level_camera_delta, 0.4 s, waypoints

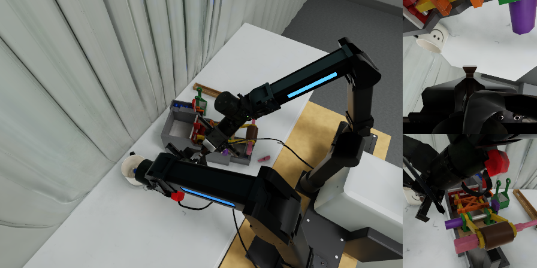R -3 686 341, -65 61 -45, 71 29 -64, 9. L -7 656 323, 42 55 72, 72 28 -64, 10. Camera 874, -1 86 52, 100 1 0

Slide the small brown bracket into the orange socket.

R499499498500500500491 L499500500500500501515
